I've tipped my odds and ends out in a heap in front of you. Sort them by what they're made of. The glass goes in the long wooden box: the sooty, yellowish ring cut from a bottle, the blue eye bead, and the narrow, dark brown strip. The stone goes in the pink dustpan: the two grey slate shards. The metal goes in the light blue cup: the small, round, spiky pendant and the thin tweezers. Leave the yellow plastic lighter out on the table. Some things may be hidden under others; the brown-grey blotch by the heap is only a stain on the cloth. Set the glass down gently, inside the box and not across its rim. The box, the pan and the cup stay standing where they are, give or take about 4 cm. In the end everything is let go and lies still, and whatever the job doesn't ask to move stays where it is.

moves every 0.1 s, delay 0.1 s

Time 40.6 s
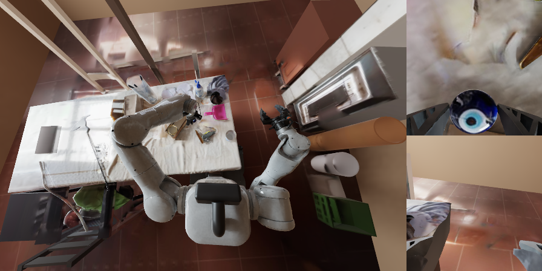C576 R582664330478529593597499524079e570689212 L459704330499600502468502405041e423594276

L446501517498476499490e482513495
L476502506499490500490e493506498
L495503499
L500503497
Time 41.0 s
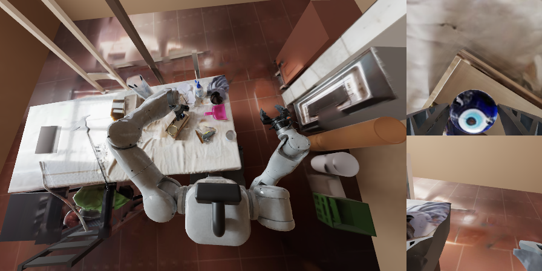C576 R582664330478529593597499524079e570689212 L441704338500600501497501400041e416598274

L500503497
L500502497
L500502497
L500502497
L500502498
L500502498
L500502498
L499502498
L499502498
L500502498
L500502498
L499507498
L499513497
L499516497
L499516498
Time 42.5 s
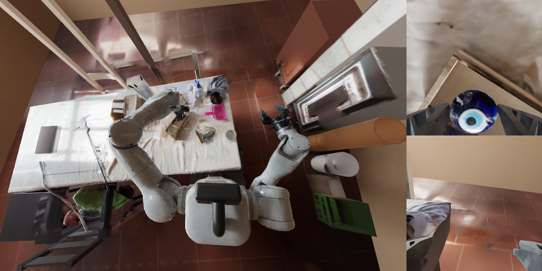C576 R582664330478529593597499524079e570689212 L441707337500600501497500400041e416599274

L500515498
L500515498
L500515499
L500515499
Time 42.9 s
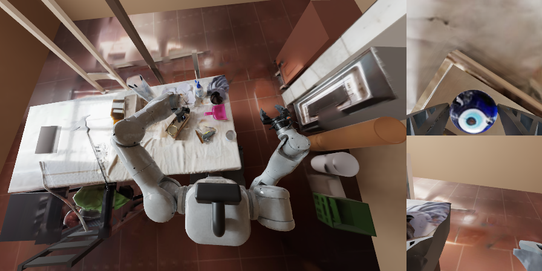C576 R582664330478529593597499524079e570689212 L441713337499600500497500400041e417603276

L501512499
L501508499
L501504499500500499514
L501502499500500499505e504497501
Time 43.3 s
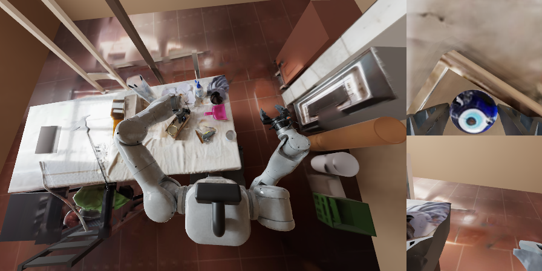C576 R582664330478529593597499524079e570689212 L441716337499600500498500400043e417605277

Le504497501
hold
hold
hold
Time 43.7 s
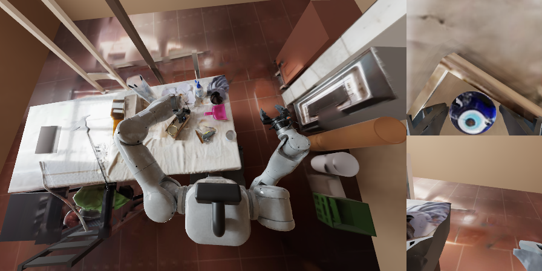C576 R582664330478529593597499524079e570689212 L441716337500600500498500400046e418604277

hold
L500495499
L500490500
L499488501
L499488500
L499488499
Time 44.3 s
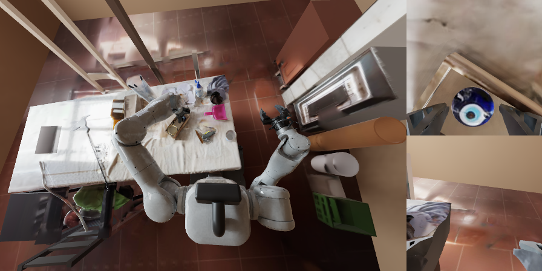C576 R582664330478529593597499524079e570689212 L442713337501600500497500400046e418602276

L499488500
L499488500
L499488500
L499488500500508501500
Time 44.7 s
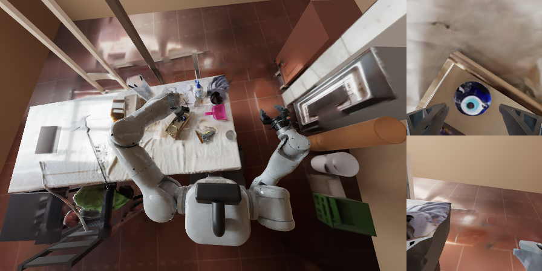C576 R582664330478529593597499524079e570689212 L442708337501600500497500400046e417599275

L498488500500516501500
L500492500500511500500
L500497500
hold
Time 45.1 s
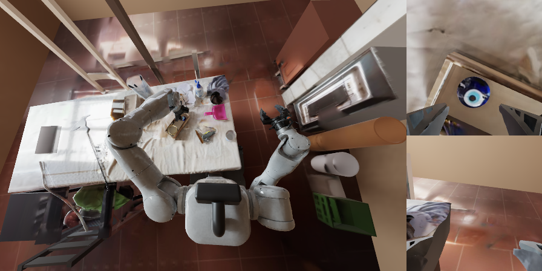C576 R582664330478529593597499524079e570689212 L441704337500600500483500401046e417596274

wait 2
L507500498500502500500e503499501
L529501490500509500500e509494503
L556501478501517500500e517489504
L575501463501524499500e524484505
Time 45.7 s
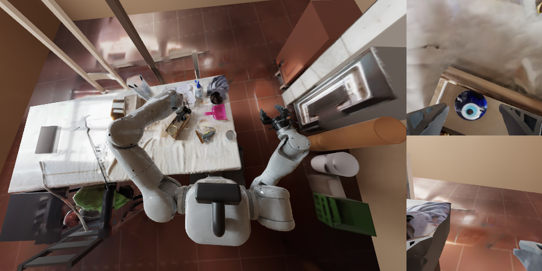C576 R582664330478529593597499524079e570689212 L449705334500600500475500403046e420595275

L580502447501528499500e528480504
L573503434500530500500e530480502
L560504426499529501500e530481501
L544504428499526501500e528483499
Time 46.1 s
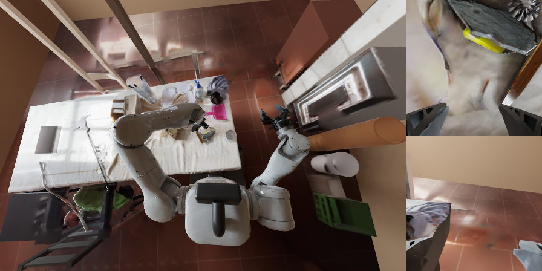C576 R582664330478529593597499524079e570689212 L479706312501600501440502420046e430588276

L528503440499521501500e522487498
L514502462499512501500e513492498
L505500485500505500500e506497499
L502500497
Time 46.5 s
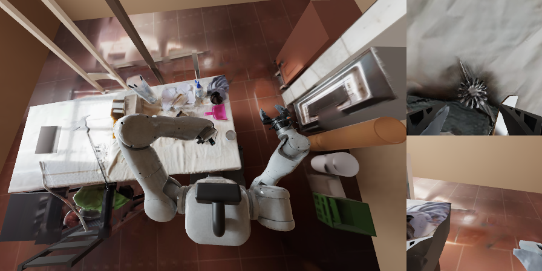C576 R582664330478529593597499524079e570689212 L489707292500600500422500437046e438583276

hold
hold
hold
L501504501
L501509501
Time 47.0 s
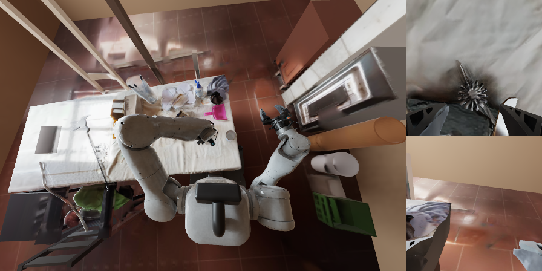C576 R582664330478529593597499524079e570689212 L489707291500600500422500438046e439583276

L500512500
L499512500
L500512500
L500512501
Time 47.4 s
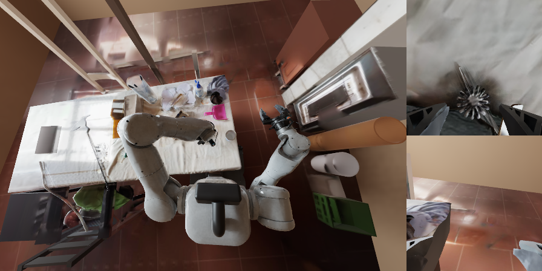C576 R582664330478529593597499524079e570689212 L490711291500600500421500438046e440585277

L500511500
L499511500
L499509500
L499507500
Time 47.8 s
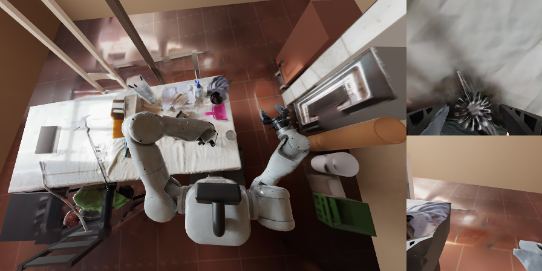C576 R582664330478529593597499524079e570689212 L490716291500600500421500438046e441588279

L500504501500499500477
L500502501500499500477
L500501501500500500488
L500501501500500500493
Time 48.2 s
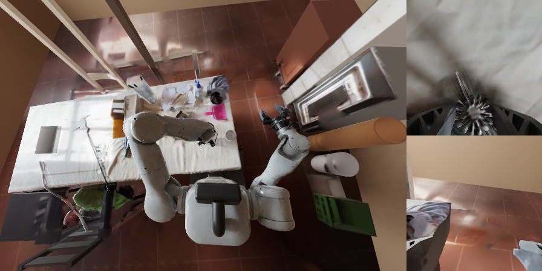C576 R582664330478529593597499524079e570689212 L489717291500600500422500438030e441589280

L500501500500500500493
L500501500500499500493
L500496500
L500491500
L501488501
L501487501
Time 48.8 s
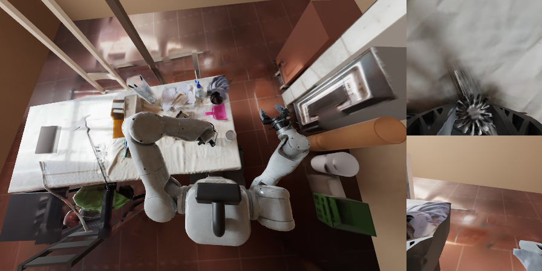C576 R582664330478529593597499524079e570689212 L489714291500600500422500437030e441587279

L501487500
L502487500
L502487500500509500490
L502487500500517500490
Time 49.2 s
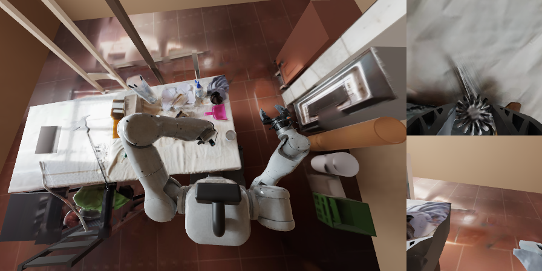C576 R582664330478529593597499524079e570689212 L489710291500600500420500439030e440584277

L500486501500519500504
L499486501500519500500
L499485502500519500490
L500485501500519500490
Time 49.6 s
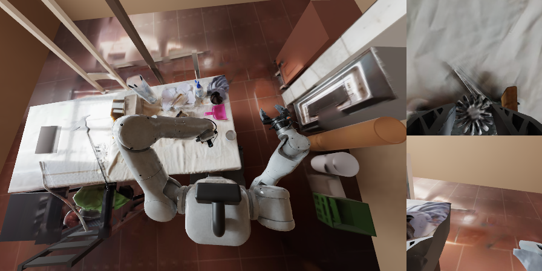C576 R582664330478529593597499524079e570689212 L490705291500600500407500464030e440580274

L500491502501510500504
L500497501
L501499500500500500490
hold
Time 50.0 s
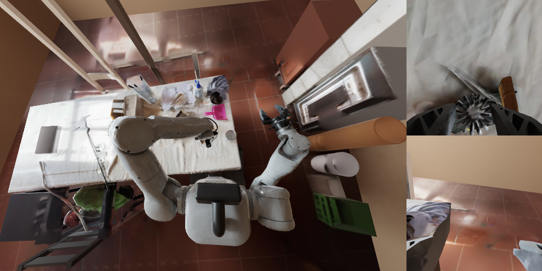C576 R582664330478529593597499524079e570689212 L489702291500600500403500476030e440577272

L501499501500500500504
hold
L501499501500500500490
hold
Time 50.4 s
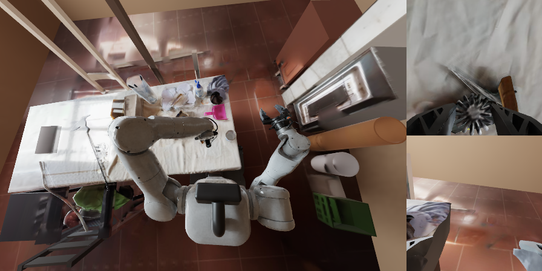C576 R582664330478529593597499524079e570689212 L489702291499600500403499477030e440577272

L501499501500500499504
hold
L501499501500499500490
hold
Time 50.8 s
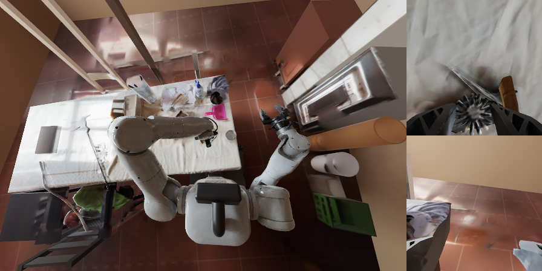C576 R582664330478529593597499524079e570689212 L489702291500600500403500477030e440577272

L501499501501500500504
hold
L501499500500500500490
hold
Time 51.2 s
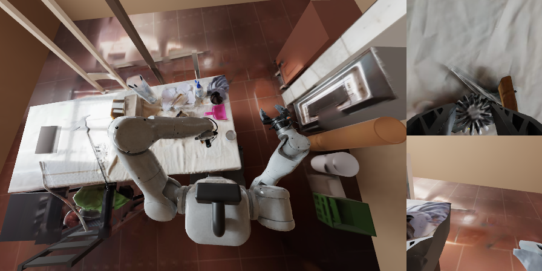C576 R582664330478529593597499524079e570689212 L489702291500600500403500476030e440577272

L501500501500500500504
L508497506e506499501
L527489515502501501490e523498502
L554479523503503501490e543497502
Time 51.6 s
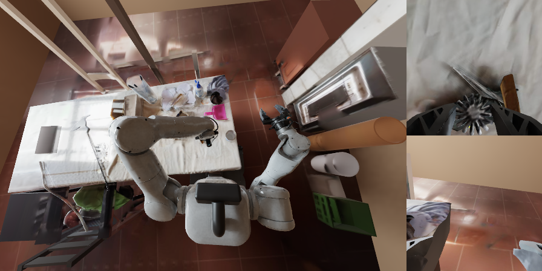C576 R582664330478529593597499524079e570689212 L491701293498600500403499476030e443577272

L578473519502505500504e556499500
L588471507500506498500e559502497
L582476494499506497490e551504494
L556484492499504497490e533504495
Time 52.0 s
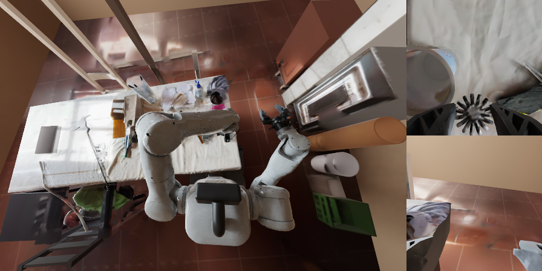C576 R582664330478529593597499524079e570689212 L520691297498600501402498483030e462577272

L525493495499502498504e513503498
L506498499
L502500499500500500490
hold
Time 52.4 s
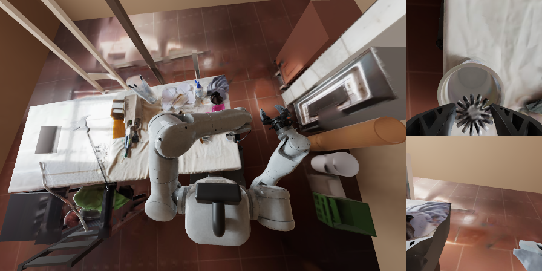C576 R582664330478529593597499524079e570689212 L530688296500600500401500485030e470577271

L501499499500500500504
L501499500
L501499500500499500490
L502505500
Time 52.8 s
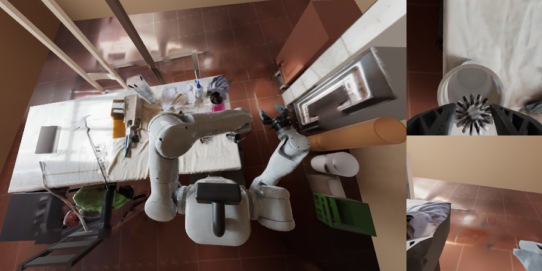C576 R582664330478529593597499524079e570689212 L530688295499600500401499485030e470578271

L503510500499500499504
L501514500
L500514501500500500490
L500514500e498513510
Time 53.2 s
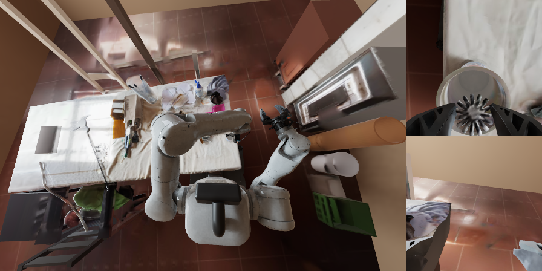C576 R582664330478529593597499524079e570689212 L530692296500600500401500485030e471580272

L500514500500499500504e496514511
L502514498
L502513499499500499490
L501514500
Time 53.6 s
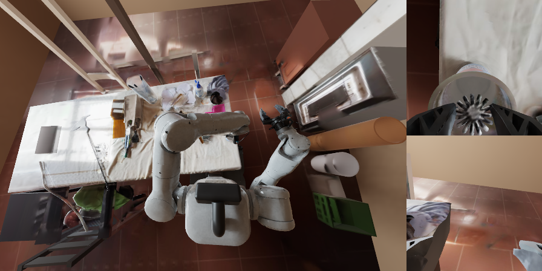C576 R582664330478529593597499524079e570689212 L530698296500600500401500485030e471584275

L500514500500500500504
L500514500e498514508
L500514500500499500490e497516510
L502514498
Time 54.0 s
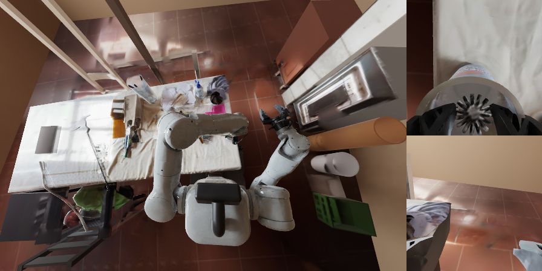C576 R582664330478529593597499524079e570689212 L530703296499600501401500485030e471588277

L502513499499500500504
L501510500
L501507500500500500490
L500504501500500500514e495508505
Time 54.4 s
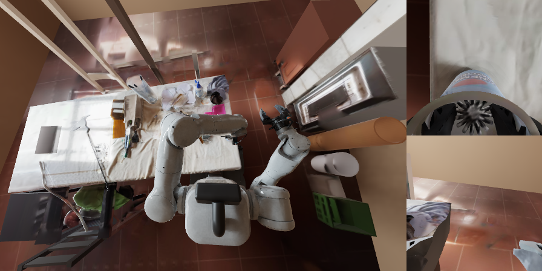C576 R582664330478529593597499524079e570689212 L530708295500600500401500485030e471592279

L500502501500500500505e494507505
L502500499
L502500499
hold
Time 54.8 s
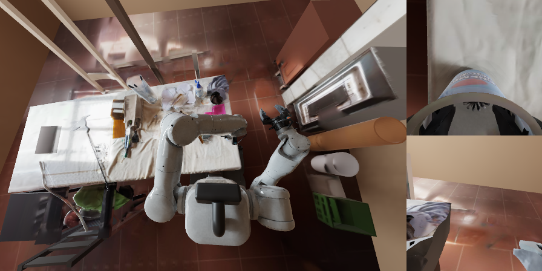C576 R582664330478529593597499524079e570689212 L530708296499600500401499486034e470593280

hold
L501494499500499499493
L501488500500499499493
L501484500
L501484500
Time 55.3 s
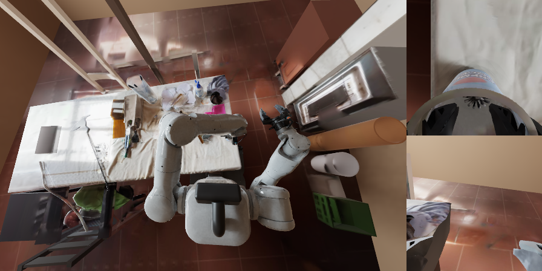C576 R582664330478529593597499524079e570689212 L530706296500600500401500485028e469592280

L501485500
L500500500
L500500500
hold
